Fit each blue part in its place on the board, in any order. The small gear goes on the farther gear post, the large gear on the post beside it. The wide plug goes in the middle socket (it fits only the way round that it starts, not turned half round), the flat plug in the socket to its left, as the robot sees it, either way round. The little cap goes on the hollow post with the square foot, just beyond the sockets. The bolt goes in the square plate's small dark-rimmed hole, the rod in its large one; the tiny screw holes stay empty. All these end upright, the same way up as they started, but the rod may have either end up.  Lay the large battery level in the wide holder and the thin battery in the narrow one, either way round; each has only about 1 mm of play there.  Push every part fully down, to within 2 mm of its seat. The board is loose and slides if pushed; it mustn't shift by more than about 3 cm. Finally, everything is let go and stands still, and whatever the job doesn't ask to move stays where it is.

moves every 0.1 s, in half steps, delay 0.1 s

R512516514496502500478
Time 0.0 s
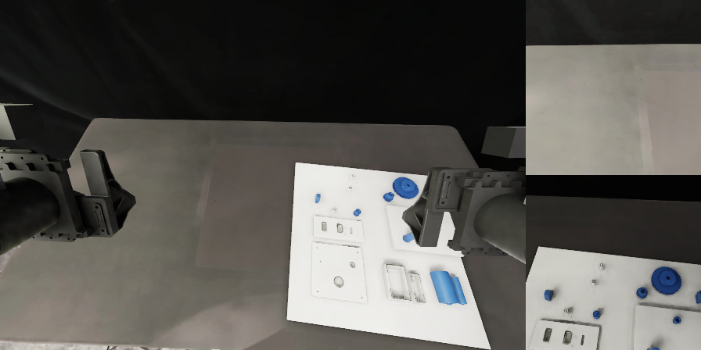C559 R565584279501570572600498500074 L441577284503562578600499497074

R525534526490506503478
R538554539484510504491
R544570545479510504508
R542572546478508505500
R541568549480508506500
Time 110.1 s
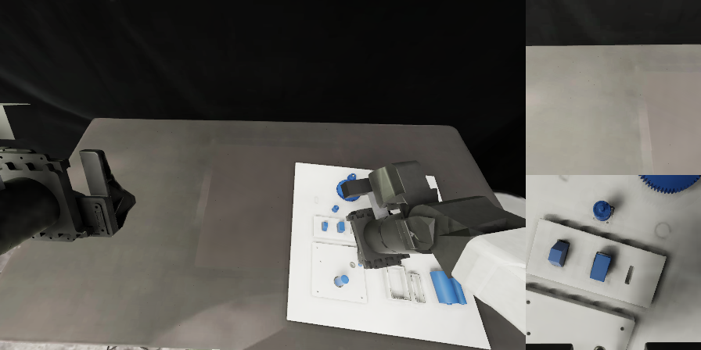C559 R552623269497598520598500518010 L441577284503562578600499497074

R482500500505498502491
R482500500505498502491
R487496500
R487492500
R488492502
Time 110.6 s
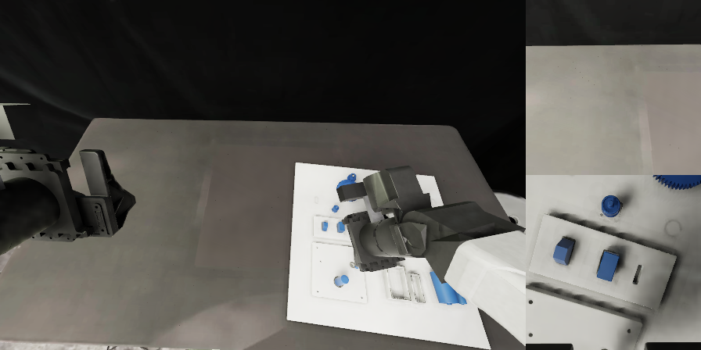C559 R551625268496598521598500519010 L441577284503562578600499497074

R488492504
R488490504
R488490504
R490490503
R495490503
R499492503
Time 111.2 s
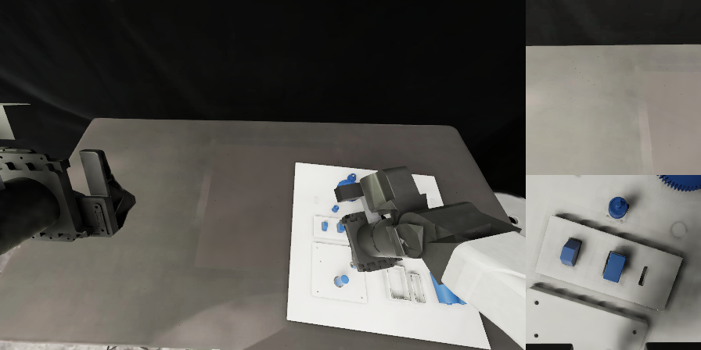C559 R549625268496598521598500520010 L441577284503562578600499497074

R499494503
hold
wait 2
R500504500
R500508500497500499491
R502512499
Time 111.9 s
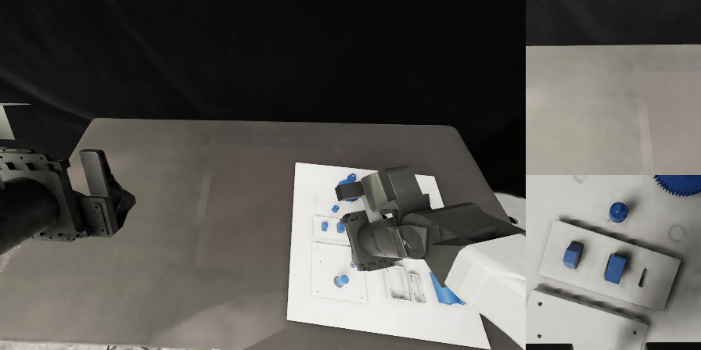C559 R549624269495597523598500519010 L441577284503562578600499497074

R502516499495500498491
R501516497
R501516497495500498491
R501516497495500498491
R501516497495500498491
R503516496493500499491
R503516496493500499491
R503514496
R502508499
hold
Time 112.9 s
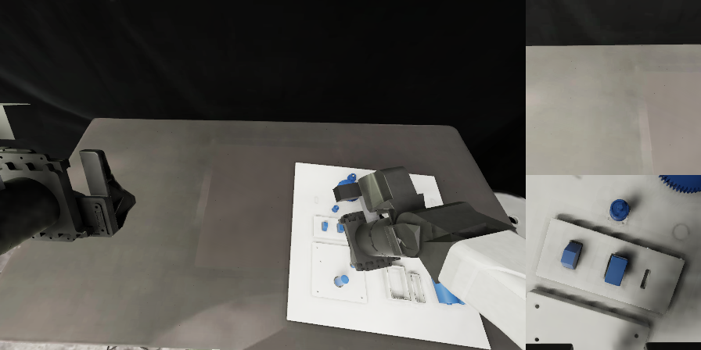C559 R549626269496598521598500519010 L441577284503562578600499497074

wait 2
R501502502
R501502502
R500502504502500499491
R498504505
R499504507
R499504507
R499506507
R499508507
R500510504507500501491
R501510502513500502491
R503506496518500504491
R504498495521500505491
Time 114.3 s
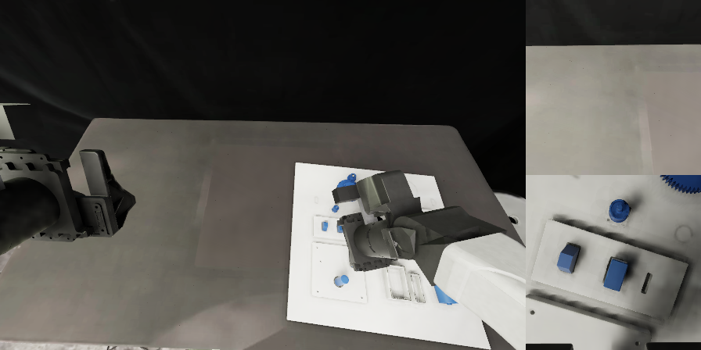C559 R549628269496597524598500519010 L441577284503562578600499497074

R503498494522500504491
R503500492522500504491
R503500492515500503491
R503500494507500501491
R503502494
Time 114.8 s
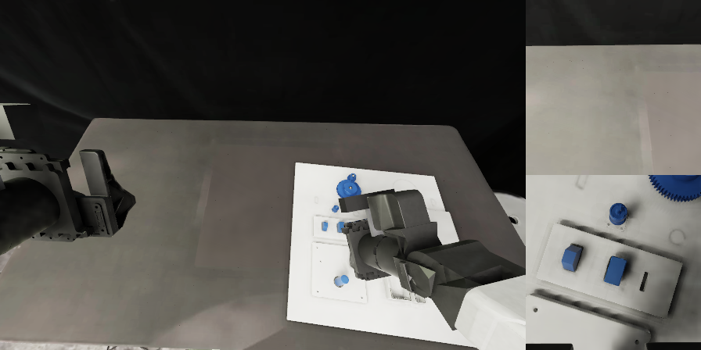C559 R549628269493593536598500519009 L441577284503562578600499497074

R503500494
R503500494
R503502494
R502502495
R502500495
R502500495
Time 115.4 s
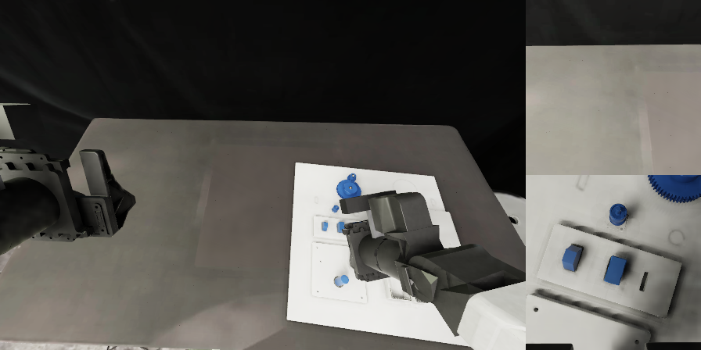C559 R549629269493592537598500519009 L441577284503562578600499497074

R502502495
R502502495
R501500497
R501502497
R501500497
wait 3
R500498500500500500523
R498496501500500500523
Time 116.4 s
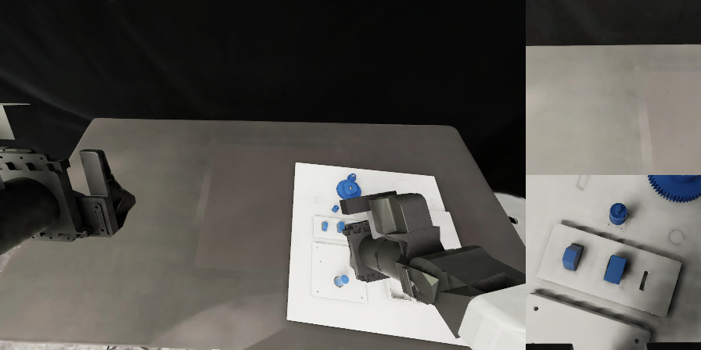C559 R549629269493592538598500519010 L441577284503562578600499497074

R498478505507500501520
R494454523521500505500
R492438529528500506500
R493432531530500505500
R498442526525502505500
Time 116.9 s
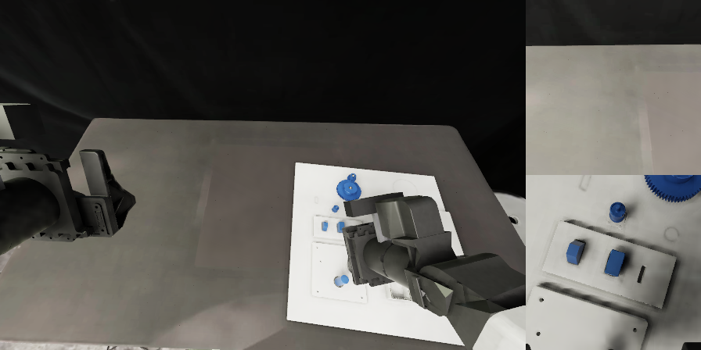C559 R549625268492591541598500519033 L441577284503562578600499497074

R499452521521502505500
R527464504513506502500
R552472487504510503500
R548480489503508501500
R546482489504506503500
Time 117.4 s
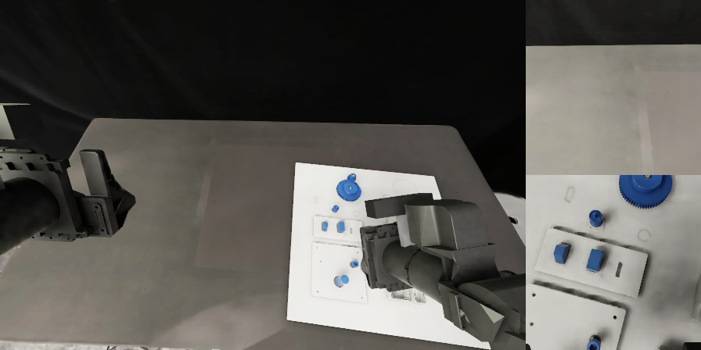C559 R555620266494589545599499514033 L441577284503562578600499497074

R552484482500506504500
R565484473497508504500
R569484476499508503500
R567484477499506503500
R569486476498506501500
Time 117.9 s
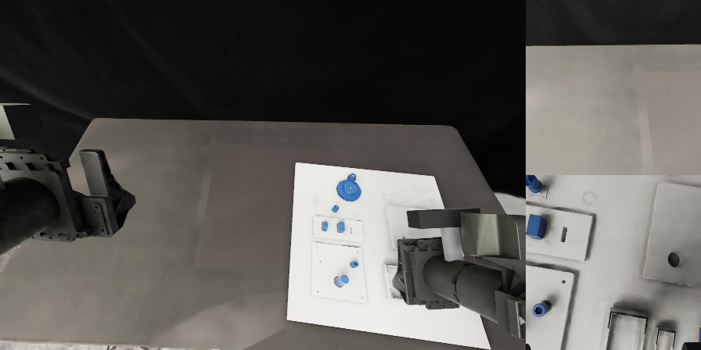C559 R569619257497593538600501504033 L441577284503562578600499497074

R566488479500504500500
R558486486503504501500
R550486492504502500500
R541486497506500499500
R531486504506498499500
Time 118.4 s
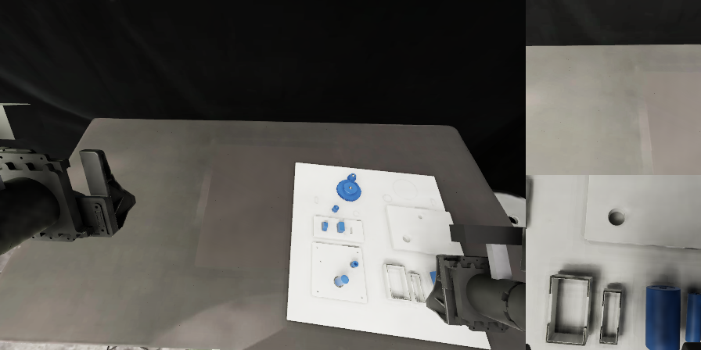C559 R581620249499595531600502496033 L441577284503562578600499497074

R527490509508498498500
R522494511508498498500
R520498512508500498500
R518500513508500498500
R518502513509500500500
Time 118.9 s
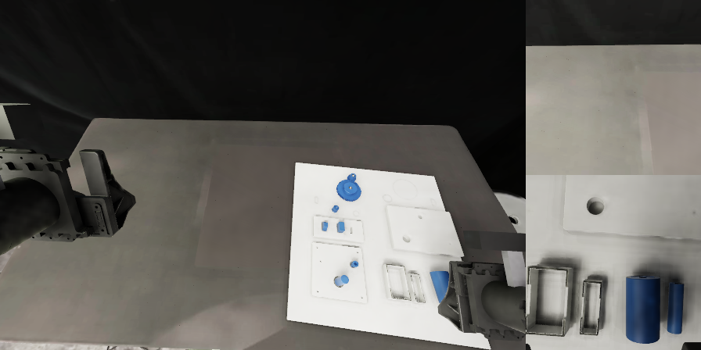C559 R585620246500595530600502496033 L441577284503562578600499497074

R518502513507500501500
R517504511506500499500
R512502514506500499500
R508498516506500499500
R507496519506500499500
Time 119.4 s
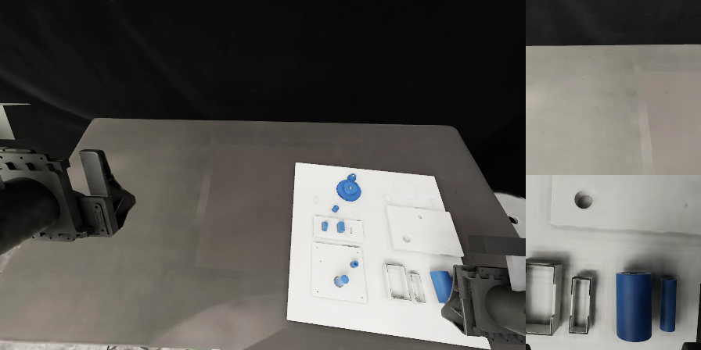C559 R587622245500595530600502495033 L441577284503562578600499497074

R507494519506500499500
R507494519508500498500
R507494519508500498500
R506494515506500499500
R505496509
R504494507
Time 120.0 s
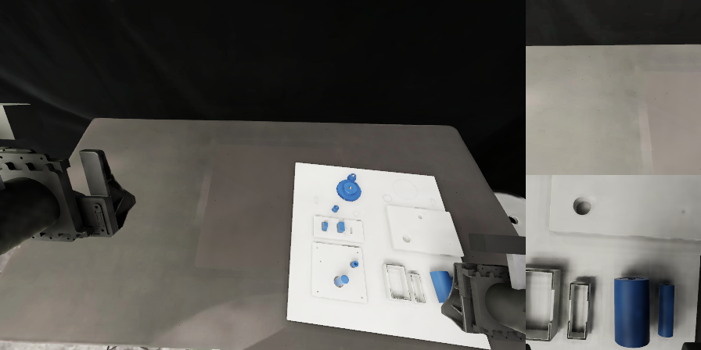C559 R588622247500595532600502495033 L441577284503562578600499497074

R504494507
R503494505
R503494505
R503494505
R503494505
R503496505
R503496505
R502496504
R502496504
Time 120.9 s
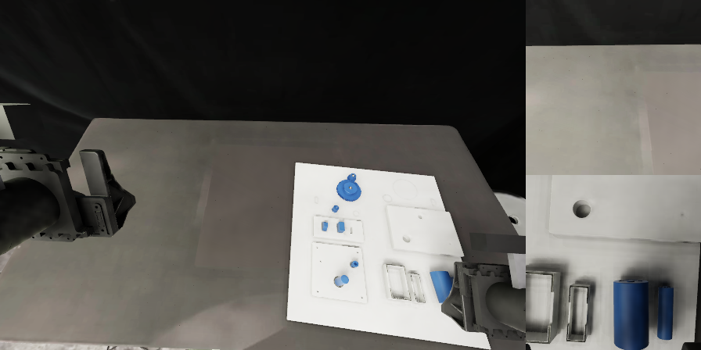C559 R588622247500595533600502495033 L441577284503562578600499497074

R501496502
hold
hold
hold
R511504521505500497509
R521508541511500494509
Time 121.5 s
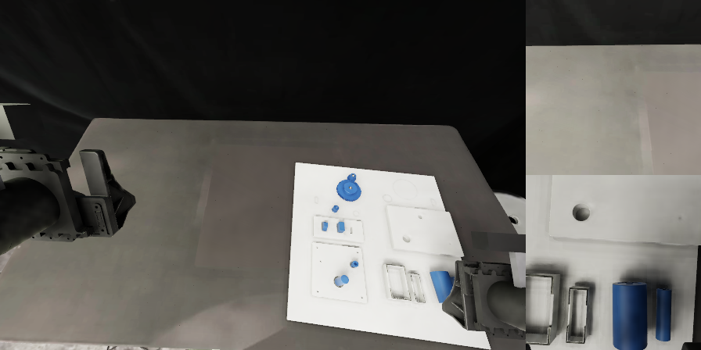C559 R588621248501594534600501495035 L441577284503562578600499497074

R518510534509500495505
R515510528507500496500
R515510528507500496500
R516512530507500496500
R509510518
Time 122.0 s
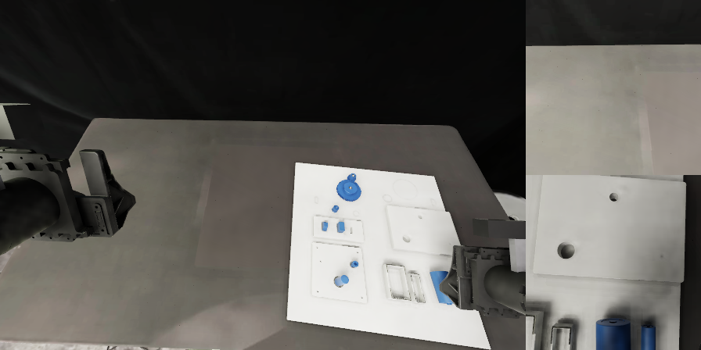C559 R593623257505591542600497495042 L441577284503562578600499497074

R504516507498500501500
R500520500495500503500
R500520500
R499520498495500503500
R499520498495500503500
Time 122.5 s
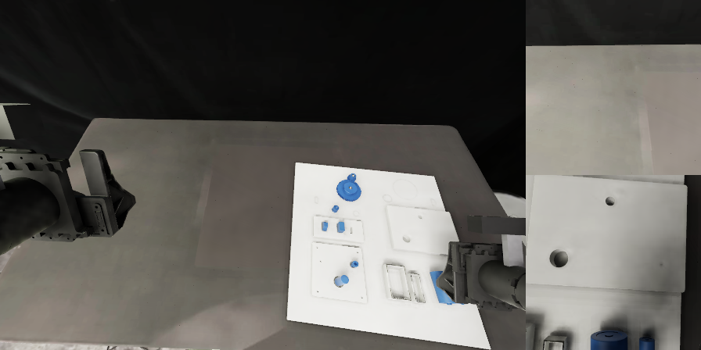C559 R593625258504591541600498495042 L441577284503562578600499497074

R498524496493500504500
R498518496495500503500
R498514496
R498512496496500502500
R497512495
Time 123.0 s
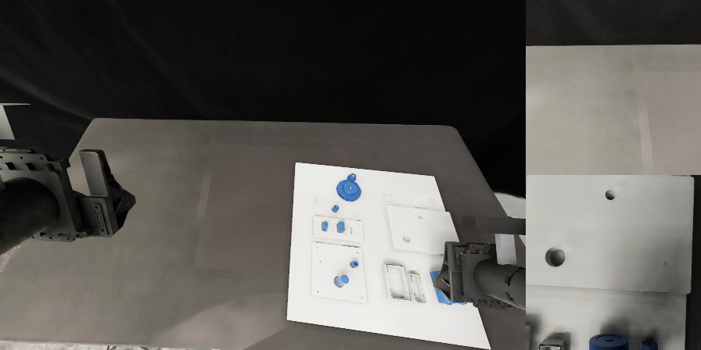C559 R593628258503592539600499495042 L441577284503562578600499497074

R497514495
R497510495
R497510495
R496510493
R496510493
R496510493
R496510493
R496508493
R496508493
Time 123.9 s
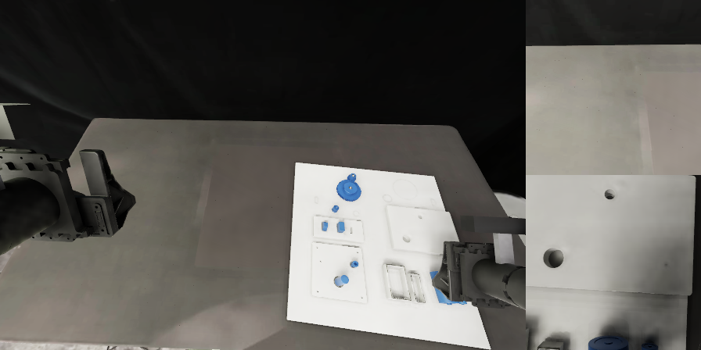C559 R594628258503592539600499495042 L441577284503562578600499497074

R496508493
R496508493
R497506495
R498504496
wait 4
R500498500498500501460
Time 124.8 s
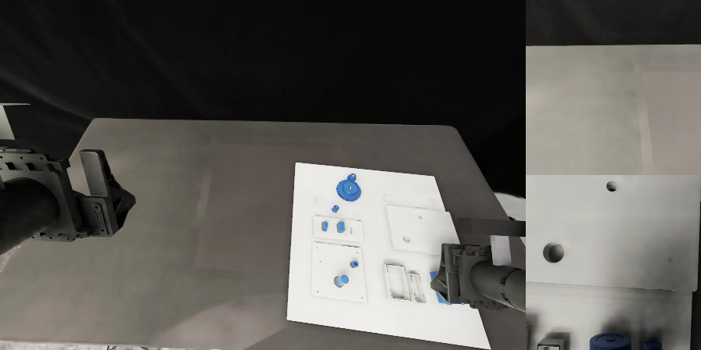C559 R593629258502593538600499495042 L441577284503562578600499497074

R500498500498500501460
R502498499498500501471
R503498501500500500471
R503498501500500500472
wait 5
R503482505505500497490
R504464507512500494490
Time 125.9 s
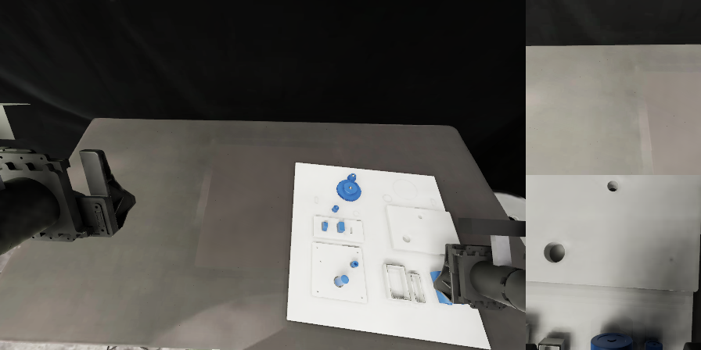C559 R593629257502593537600500495029 L441577284503562578600499497074

R500440513521500489490
R498418522528502485490
R467430519518504491490
R439452516503506496490
R426466518496508502490
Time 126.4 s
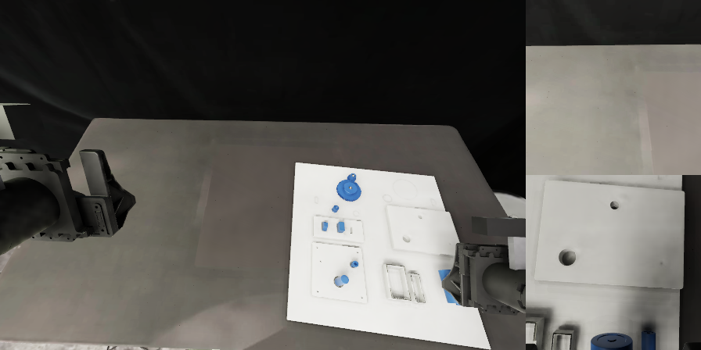C559 R590622257505590542600497496029 L441577284503562578600499497074

R431470520496512502490
R441474521498516501490
R448482520496514502490
R455486517496514502490
R464486517498512501490
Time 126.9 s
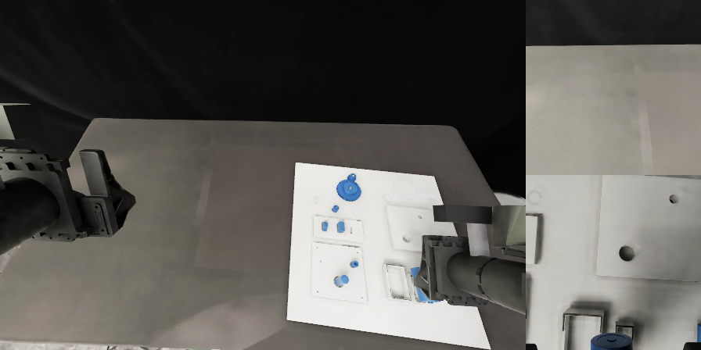C559 R576620258502594534600500495029 L441577284503562578600499497074

R473492518503510501490
R482496518506508499490
R485500515506508499490
R483504515505506497490
R483510511
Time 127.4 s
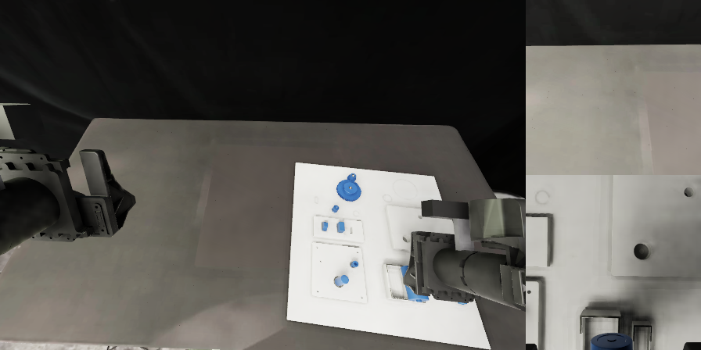C559 R572620259502595531600501490029 L441577284503562578600499497074

R484512508502504499490
R487512505
R489510501
R489506501
R490506498
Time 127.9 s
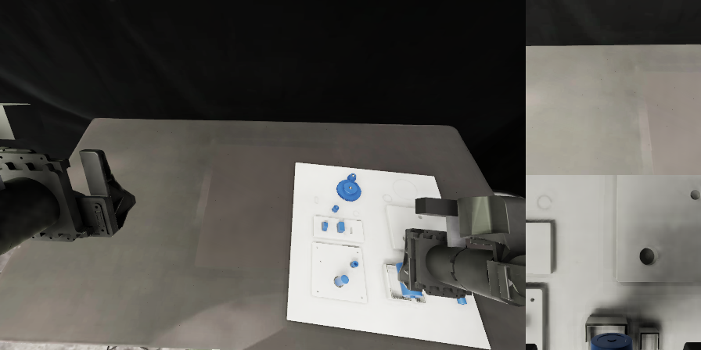C559 R571621260503595531599501489029 L441577284503562578600499497074

R490506498
R491506500
R491506500
R494504497
R498502496
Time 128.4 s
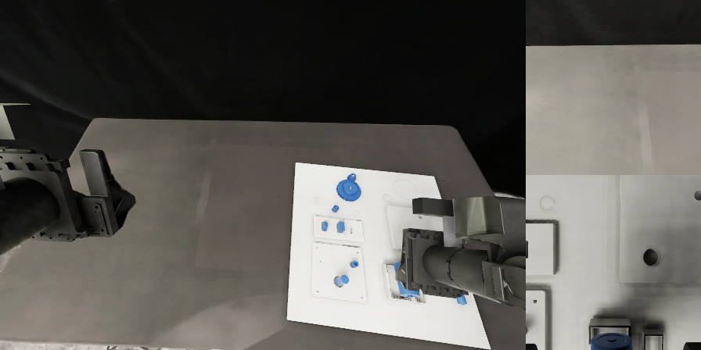C559 R570622260503595531599500489029 L441577284503562578600499497074

hold
R499496503
R498496501
R498496501
R500496500
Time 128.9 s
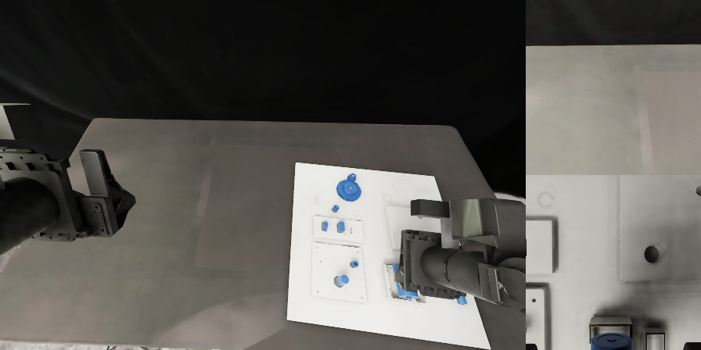C559 R570623260504595531599500488029 L441577284503562578600499497074

R501496502
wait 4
R500498504
R501498506503498501490
R501498506
R501498506
R500498504503500501490
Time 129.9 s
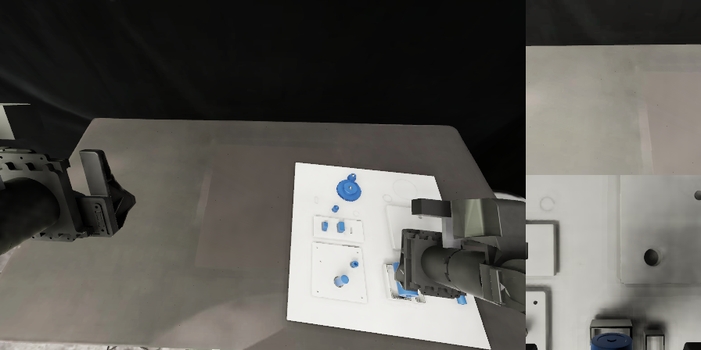C559 R570622260504595532599500488029 L441577284503562578600499497074

R500504504500500500490
R500510500496500502490
R501514497494498501490
R500518496492498502490
R500524496489500501490
R499526494489500501490
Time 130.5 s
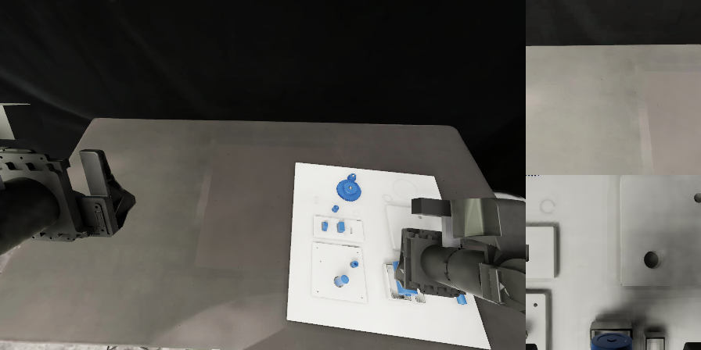C559 R570623261504595532599500488029 L441577284503562578600499497074

R500520496491500500490
R500516496494498501490
R500514496494498501490
R500514496494498501490
R500514496494500501490
R500514496494500501490
R500510496
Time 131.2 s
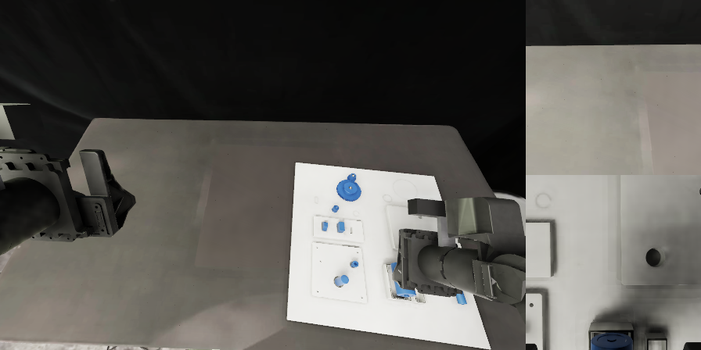C559 R570624261504595530599500488029 L441577284503562578600499497074

R499506498
hold
hold
hold
hold
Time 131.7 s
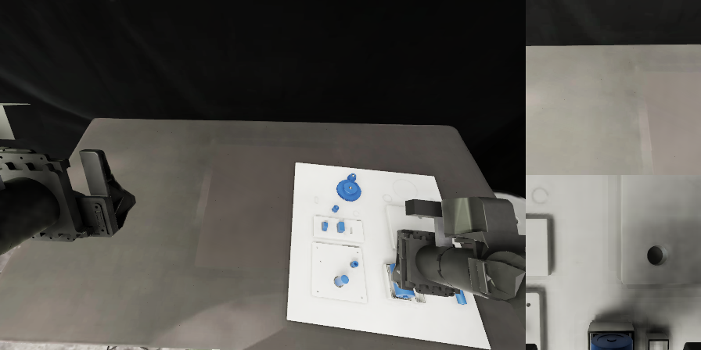C559 R570625260503596528599500488029 L441577284503562578600499497074

hold
R501500502
R502500504
R501500506
R502498508504500500490
R501496511
R503496510
R502498508
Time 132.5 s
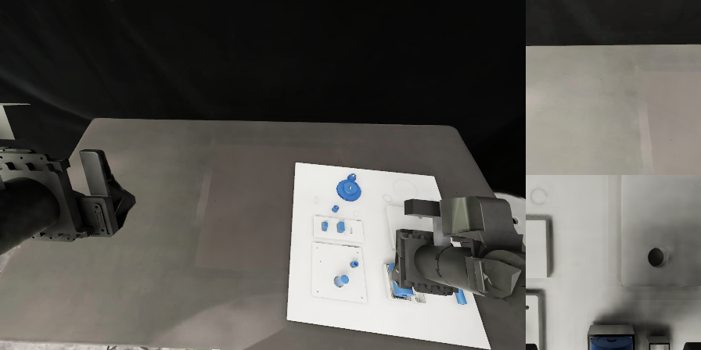C559 R570626261503596528599500488029 L441577284503562578600499497074

R502500508
R503502505506500499490
R502504504511500499490
R502502504515500499490
R502494504517500498490
R501496502517500498490
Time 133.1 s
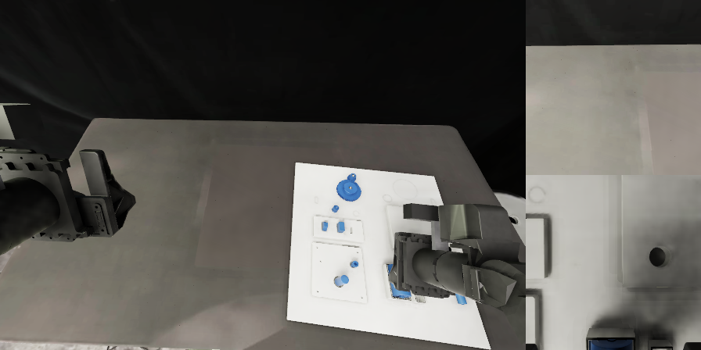C559 R570628260504595532599500488029 L441577284503562578600499497074

R502498499517500498490
R502498499511500499490
hold
hold
hold
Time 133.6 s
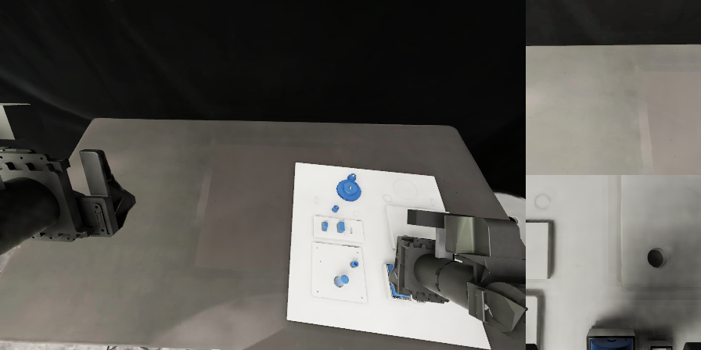C559 R570628260504592539599500488029 L441577284503562578600499497074

R500498500502500499524
R499496498500500500524
R499480503506500499523
R497464508513500500500
R499446512522500500500
R498436513527500500500
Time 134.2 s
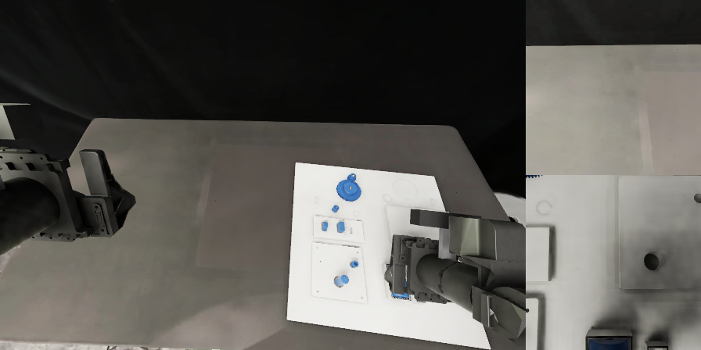C559 R570626261505590543599500488053 L441577284503562578600499497074

R498446510522500500500
R499460507516500501500
R506468499510500502500
R513470495505500502500
R537476481495498503500
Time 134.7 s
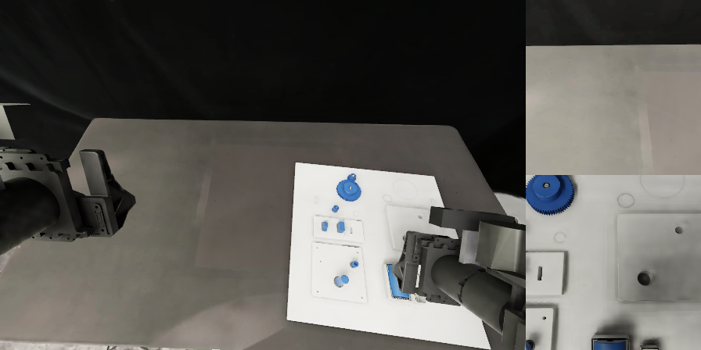C559 R571618263506584553599500488053 L441577284503562578600499497074

R560480471487496505500
R560476480488494504500
R561470491490490503500
R563474487488488504500
R571478486486488503500
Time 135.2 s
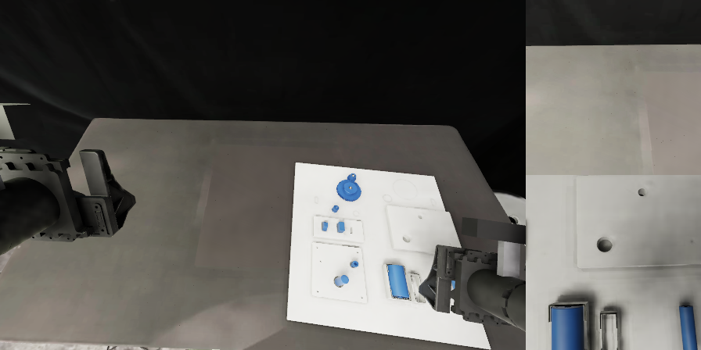C559 R582618253504591540599502486053 L441577284503562578600499497074

R549478499496488500500
R539490507500488500500
R536500504501490502500
R538508500498494501500
R533506503500494500500
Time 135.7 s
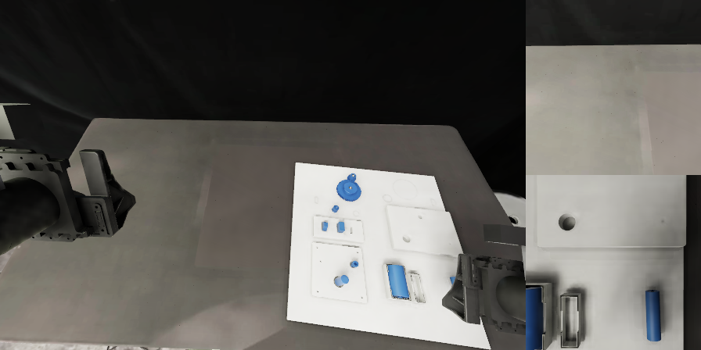C559 R591620249501595532599503489053 L441577284503562578600499497074

R522498509504494498500
R518500509
R514504509
R511510503
R508516498
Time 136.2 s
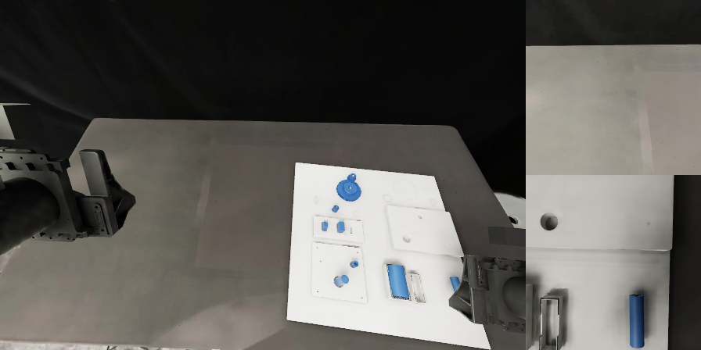C559 R595622249501594533600502491053 L441577284503562578600499497074

R506518495498500505500
R507518496
R505514497
R504508498
hold
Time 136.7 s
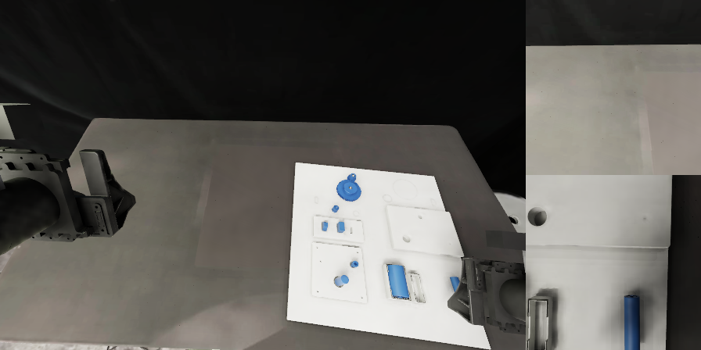C559 R596625248501595532600502491053 L441577284503562578600499497074

hold
hold
hold
hold
hold
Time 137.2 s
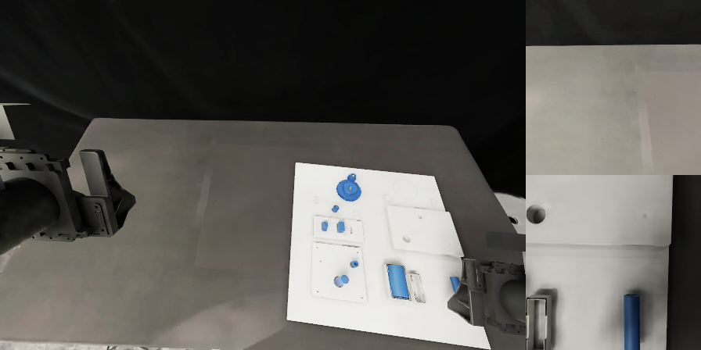C559 R596625248500595532600503491053 L441577284503562578600499497074

hold
R501496502
R501496502
R512502519504500495479
R521506532508500494479
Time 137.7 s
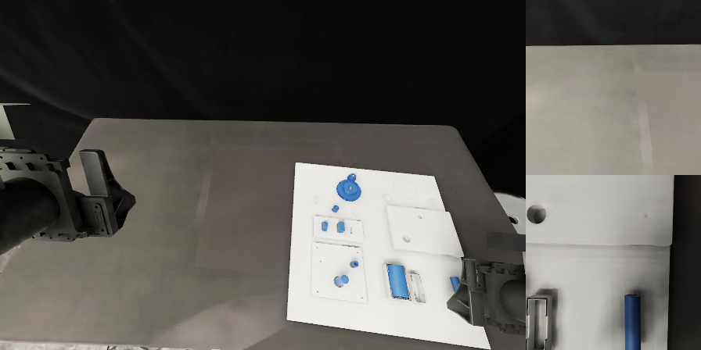C559 R596626248499595533600504491046 L441577284503562578600499497074

R520506530508500494493
R518504527508500494507
R519500528508500494500
R518502527508500494500
R515502524506500495500
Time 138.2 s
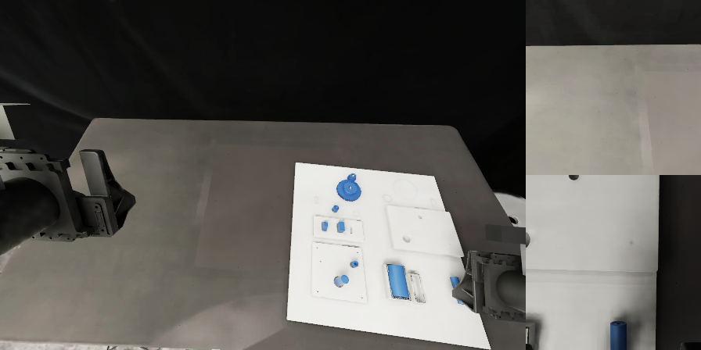C559 R600628254503593538600501491032 L441577284503562578600499497074

R512498519504500495500
R506502511
R505502509
R505504509500500500500
R504508507
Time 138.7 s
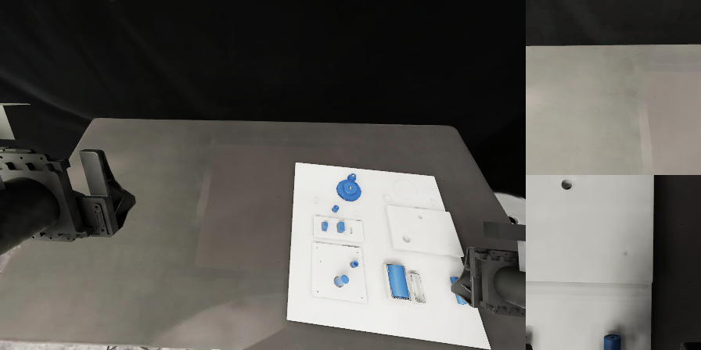C559 R601629256504592539600500491032 L441577284503562578600499497074

R504508507
R504502507
R503500505500500500500
R502502504
R502502504
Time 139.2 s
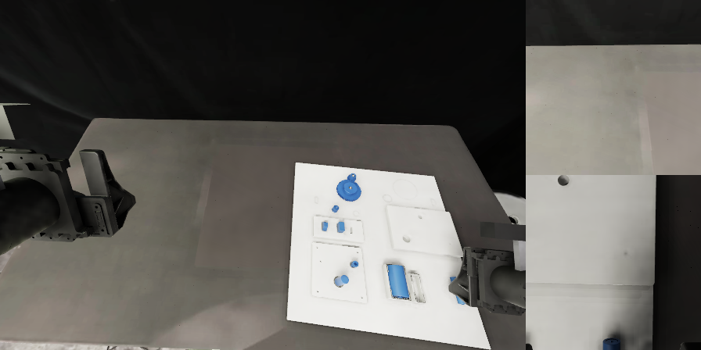C559 R601631256503593538600501491032 L441577284503562578600499497074

R503498505
R503496505
R503496505
R503496505
R503496505
R503496505
R503496505
R503496505
R503496505
R502496504
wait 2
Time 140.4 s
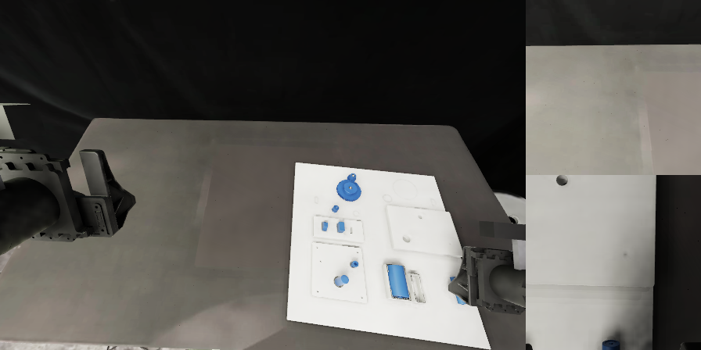C559 R602631256503593538600501491032 L441577284503562578600499497074

hold
R500500500500500500468
R500500500499500498468
R500500500499500498483
R500500500499500498489
R502500499499500498489
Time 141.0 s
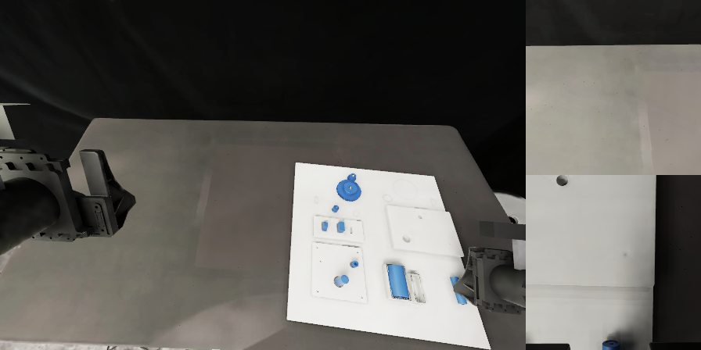C559 R602631256503593538600501491011 L441577284503562578600499497074

R502500499499500498489
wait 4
R502484504505500497490
R504468507511500494490
R498444510515500490490
R491426514518500486490
R462432509507502492490
R436446506493504499490
R433466501488506504490
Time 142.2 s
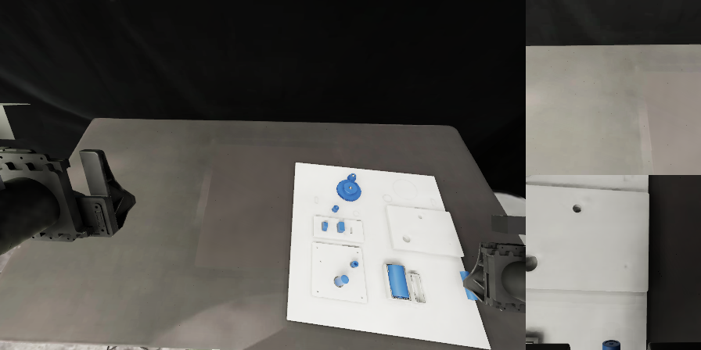C559 R599621258507590542600495493011 L441577284503562578600499497074

R436484499485510506490
R441494495483512507490
R441502495481510507490
R451508496482510509490
R466510495488510506490
